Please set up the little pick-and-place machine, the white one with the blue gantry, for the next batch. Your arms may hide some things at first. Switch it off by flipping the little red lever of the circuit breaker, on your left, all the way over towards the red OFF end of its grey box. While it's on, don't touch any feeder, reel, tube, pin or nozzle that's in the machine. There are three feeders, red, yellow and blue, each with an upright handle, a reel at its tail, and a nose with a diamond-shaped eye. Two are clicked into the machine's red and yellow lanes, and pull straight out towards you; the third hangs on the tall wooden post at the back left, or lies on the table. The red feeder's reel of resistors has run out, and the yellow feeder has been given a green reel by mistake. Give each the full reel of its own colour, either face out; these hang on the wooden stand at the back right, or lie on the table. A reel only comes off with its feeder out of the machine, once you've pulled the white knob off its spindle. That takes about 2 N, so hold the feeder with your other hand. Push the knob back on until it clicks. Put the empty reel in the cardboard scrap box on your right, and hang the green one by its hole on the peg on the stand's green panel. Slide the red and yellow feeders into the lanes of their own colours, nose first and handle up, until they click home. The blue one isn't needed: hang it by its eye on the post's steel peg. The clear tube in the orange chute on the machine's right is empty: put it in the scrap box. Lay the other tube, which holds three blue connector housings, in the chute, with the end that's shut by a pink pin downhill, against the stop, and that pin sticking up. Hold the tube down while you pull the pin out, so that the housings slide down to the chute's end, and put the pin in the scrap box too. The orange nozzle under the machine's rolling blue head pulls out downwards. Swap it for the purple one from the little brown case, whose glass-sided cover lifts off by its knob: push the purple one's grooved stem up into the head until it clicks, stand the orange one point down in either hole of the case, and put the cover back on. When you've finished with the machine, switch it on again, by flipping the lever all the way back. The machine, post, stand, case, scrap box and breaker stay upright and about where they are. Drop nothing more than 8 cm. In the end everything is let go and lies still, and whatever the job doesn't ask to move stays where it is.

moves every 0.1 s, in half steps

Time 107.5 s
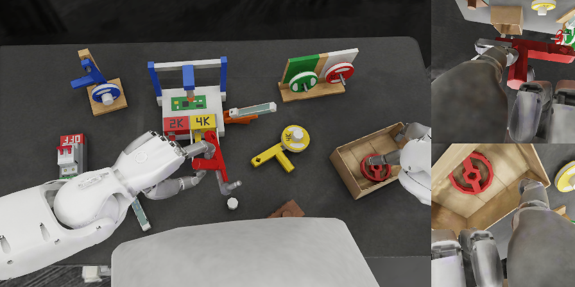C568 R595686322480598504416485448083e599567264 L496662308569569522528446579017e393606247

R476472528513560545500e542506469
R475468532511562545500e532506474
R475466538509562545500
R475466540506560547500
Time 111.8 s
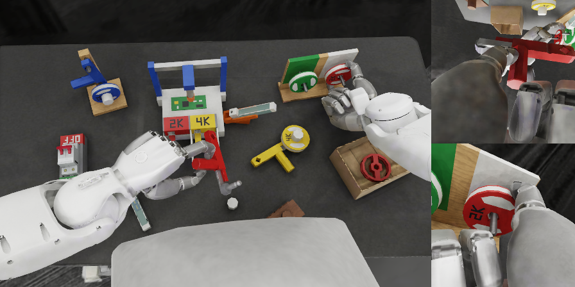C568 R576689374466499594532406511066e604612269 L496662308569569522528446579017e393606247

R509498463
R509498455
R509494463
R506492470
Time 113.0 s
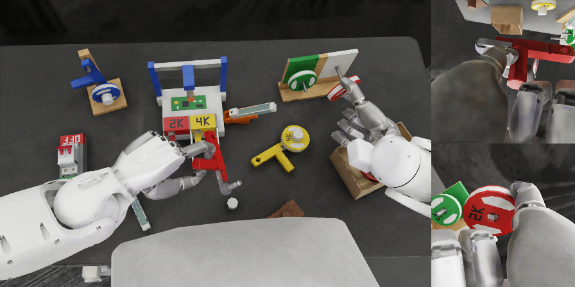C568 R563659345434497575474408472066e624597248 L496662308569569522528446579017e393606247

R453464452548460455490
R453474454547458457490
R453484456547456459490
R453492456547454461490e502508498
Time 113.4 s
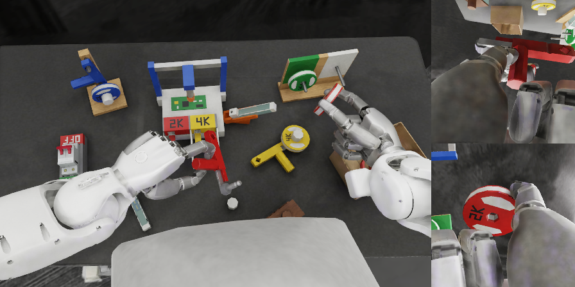C568 R552654334412499547464437431066e624595247 L496662308569569522528446579017e393606247

R455498458547454463490e500514500
R457506459547454465490
R455508458547454465490
R455510458547454463490
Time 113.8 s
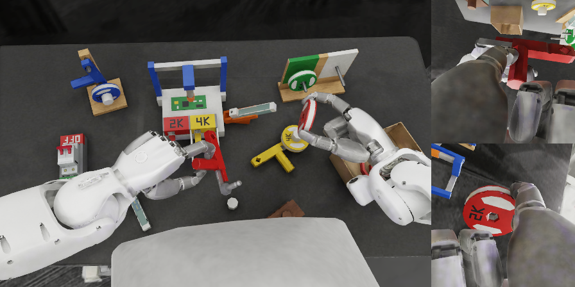C568 R542655325402514516481476405066e622595250 L496662308569569522528446579017e393606247

R457512461549452466490e491510517
R457512461551452466490e495518512
R459512461551456466490
R459508461553456468490
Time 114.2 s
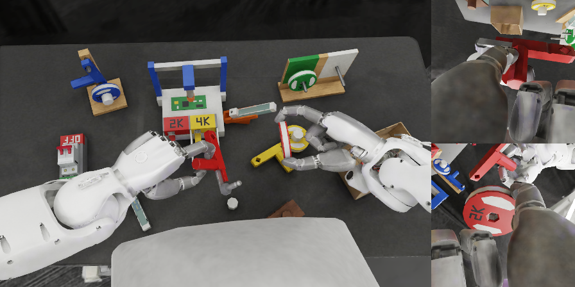C568 R533657316408539491516516403066e620596254 L496662308569569522528446579017e393606247

R459506463554456470490e491500513
R461506463554458470490
R463500463556460472490
R461496463558462474490
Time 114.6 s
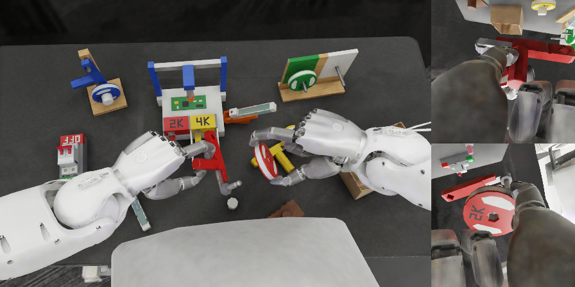C568 R524658307424564487551547428066e617593258 L496662308569569522528446579017e393606247

R466494469552468478490e491480507
R472490474547472484490e496486502
R479492480539478489490
R483496487531482492490
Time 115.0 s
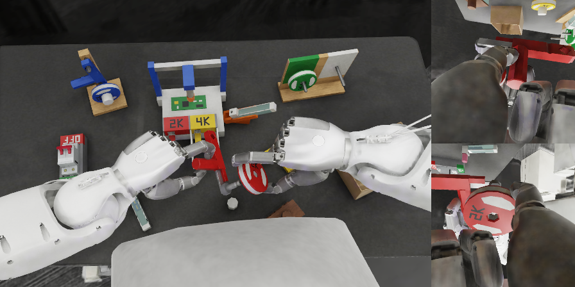C568 R518657302434575496569559458066e615588260 L496662308569569522528446579017e393606247

R488500493518488495490
R490502495510494497490
R496502498506498498490
Re504508496
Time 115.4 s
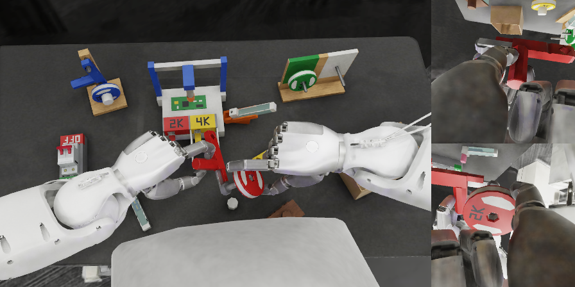C568 R517657301435576499572561466066e614587261 L496662308569569522528446579017e393606247

Re504510496
hold
hold
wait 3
R496506502
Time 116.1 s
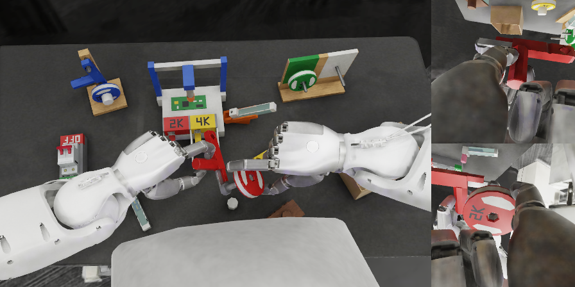C568 R517657301435576499572561466066e614588260 L496662308569569522528446579017e393606247

R492514501500500504490
R490514499
R490514497
R488512499e502520502
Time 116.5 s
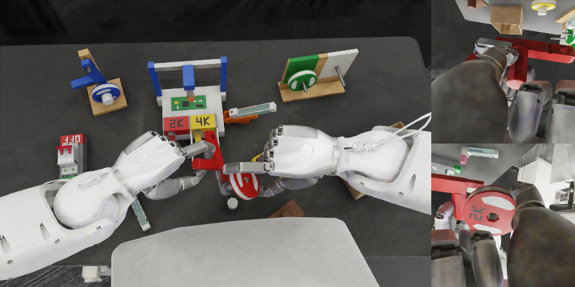C568 R515660301434575499571562466066e613590263 L496662308569569522528446579017e393606247

R488512499e502524500
R492510499
R492508497
R494504500
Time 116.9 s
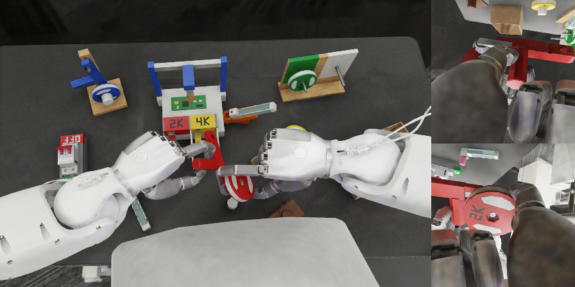C568 R513662300434575499571561466066e612593263 L496662308569569522528446579017e393606247

hold
hold
hold
R494506500
R486514497
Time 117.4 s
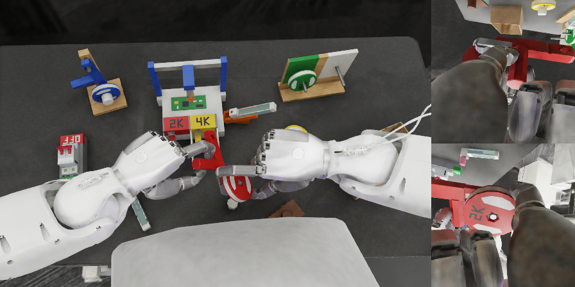C568 R512663300434575499571562465066e612594264 L496662308569569522528446579017e393606247

R486514495
R488512497e500520502
R492508499500502502524e504518498
R500504500500502500524
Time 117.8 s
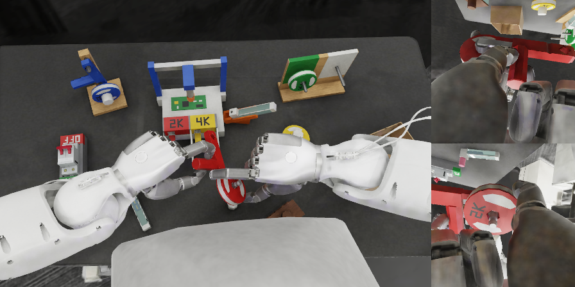C568 R510665300434575500570562465077e611597265 L496662308569569522528446579017e393606247

R500500500500500500514
hold
hold
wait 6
R510490503
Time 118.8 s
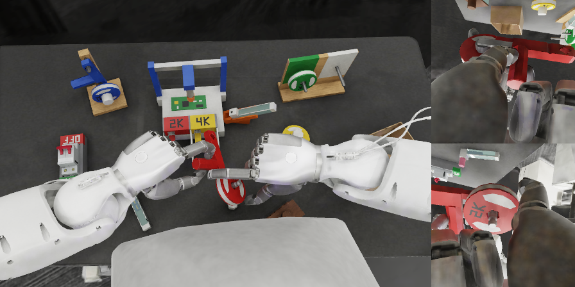C568 R510665300434575499570562465084e611596264 L496662308569569522528446579017e393606247

R518482503
R528474506
R533468509
R532482506492504499500
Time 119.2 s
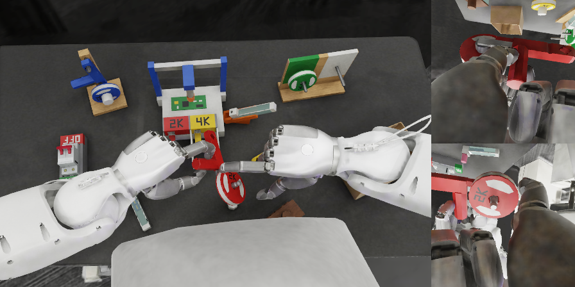C568 R516660301433575499570562464084e615594260 L496662308569569522528446579017e393606247

R528496502482508499500
R534522507472516496488
R539542511464522493488
R531570518463526485474
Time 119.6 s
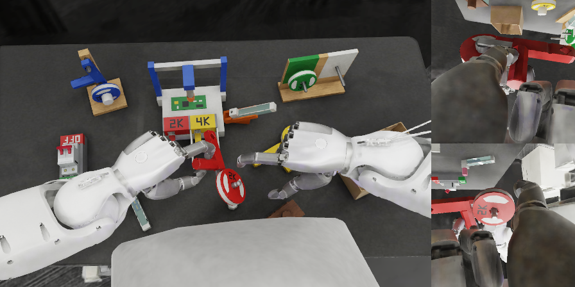C568 R523666303436576491566548442067e617596258 L496662308569569522528446579017e393606247

R522590524465530479479
R499598514472530472483
R479602506477526466490
R467590491480518466500
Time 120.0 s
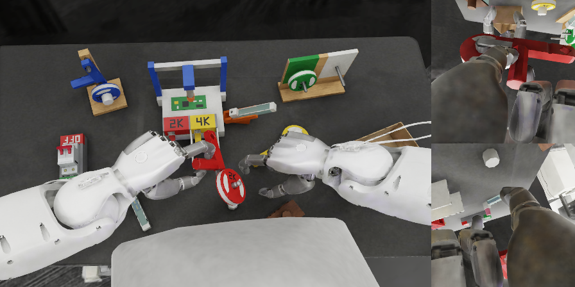C568 R522687306452586486558520421041e610598266 L496662308569569522528446579017e393606247

R461576481486514467500
R463558479490508473500
R470544478492504477500
R479530484495504484500
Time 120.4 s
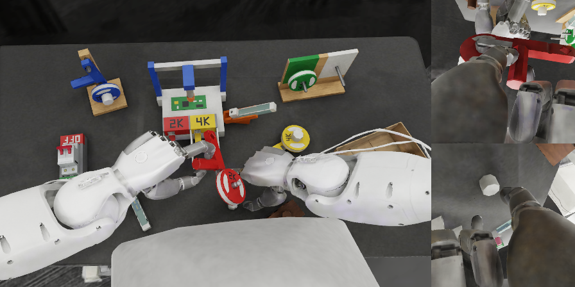C568 R515699302468593483555503417041e600600274 L496662308569569522528446579017e393606247

R487518489497502490500
R494508496498500494500
hold
hold
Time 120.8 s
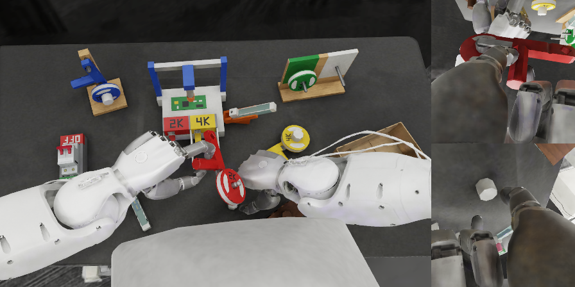C568 R513700301471594482555501417041e597600276 L496662308569569522528446579017e393606247

hold
R498514498
R492526493
R490528493
R490528493
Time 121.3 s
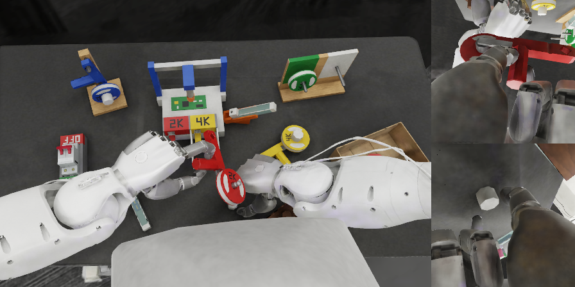C568 R512705300472594482555500417041e596603277 L496662308569569522528446579017e393606247

R490526493
R492522495
R496510498500500500470
R500502500500500500470
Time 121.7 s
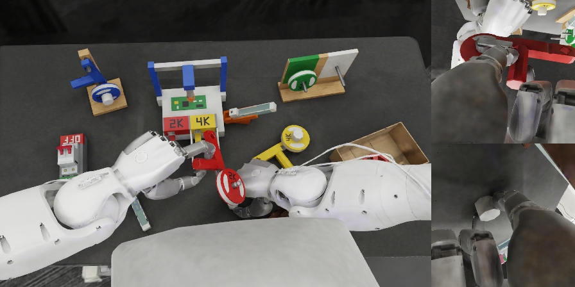C568 R511709299472594482555500417021e594606278 L496662308569569522528446579017e393606247

R500500500500500500492
R500500500500500500492
R500500500500500500492
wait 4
R500484500
R500470500
R502470502498502502490
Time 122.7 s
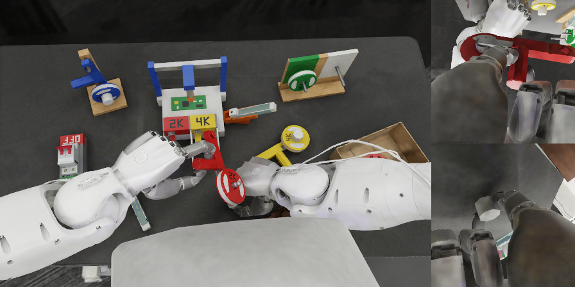C568 R511705299471594481555500417021e595604277 L496662308569569522528446579017e393606247

R502472502496502504490
R514466501487508513490
R526460502478514522490
R546434505469518538490
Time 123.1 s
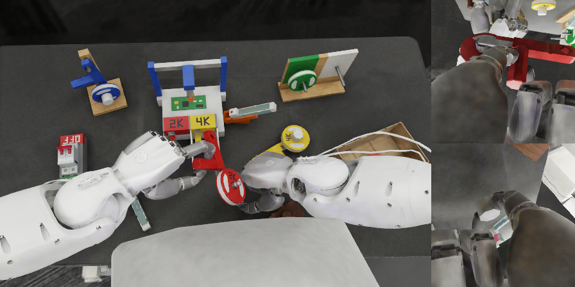C568 R515696299457586472549496413021e603602271 L496662308569569522528446579017e393606247

R560412505464520549490
R552394504470522554490
R538378503478522556490
R512388503491520545490
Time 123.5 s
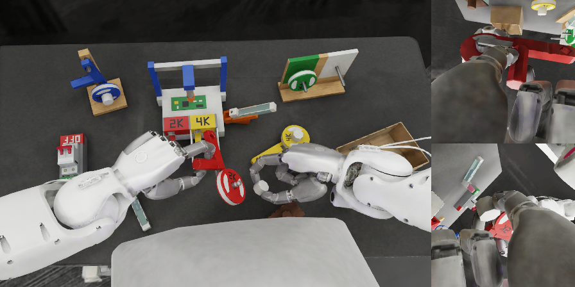C568 R523672300423554467537496407021e619602255 L496662308569569522528446579017e393606247

R490402501499518534490
R478424498504514524490
R472446498507512515490
R476472498506508506490
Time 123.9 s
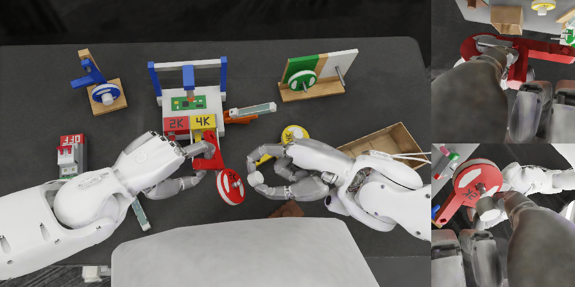C568 R518657300412542476528504404021e623602249 L496662308569569522528446579017e393606247

R482490499
R490496499
Re502510496
Re502510494
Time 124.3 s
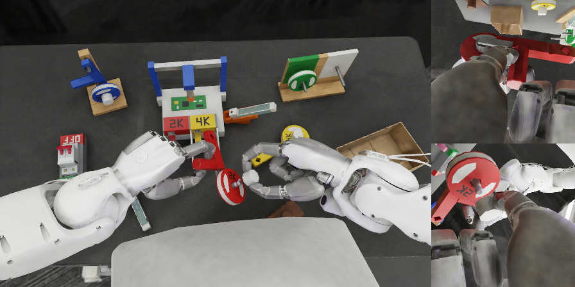C568 R517656300412542477527505404021e623603250 L496662308569569522528446579017e393606247

hold
hold
hold
hold
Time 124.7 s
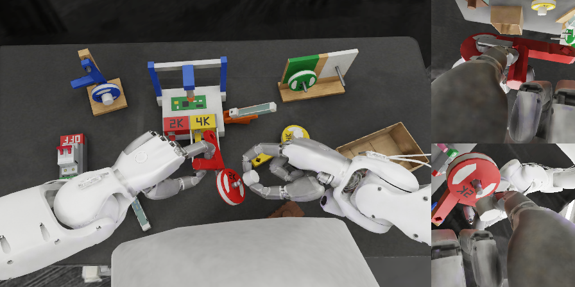C568 R517656300412542477527504404021e623604250 L496662308569569522528446579017e393606247

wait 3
R494508500500500506490
R488514499497500510490
R486514497498500506490
R486514497
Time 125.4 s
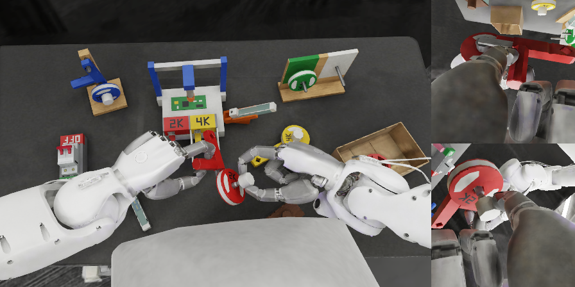C568 R514659299410538477527504404021e621605252 L496662308569569522528446579017e393606247

R486512497
R486510497
R488510497
R488510497e496518502
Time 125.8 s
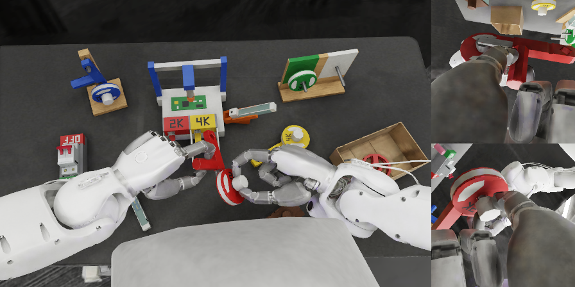C568 R512661299410538477526504404021e619606254 L496662308569569522528446579017e393606247

R490508497e498518500
R494506498
R496504500
hold
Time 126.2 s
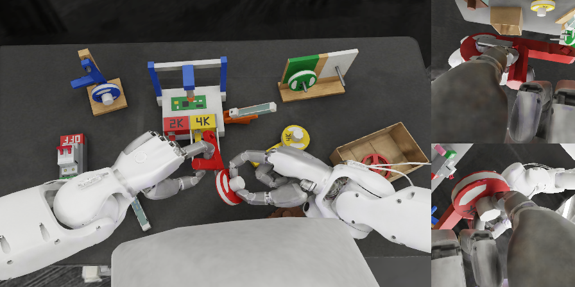C568 R511662299410538477526504404021e619609254 L496663308569569522528446580017e393606247

hold
hold
R498500498500500502522
R498500498500500502522
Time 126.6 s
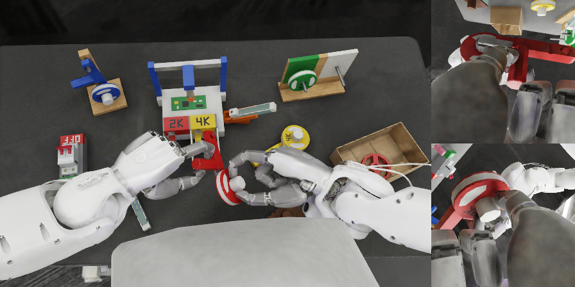C568 R511663298410537477526504404031e619609255 L496663308569569522528446580017e393606247

R498500500500500500512
hold
hold
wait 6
R512490501
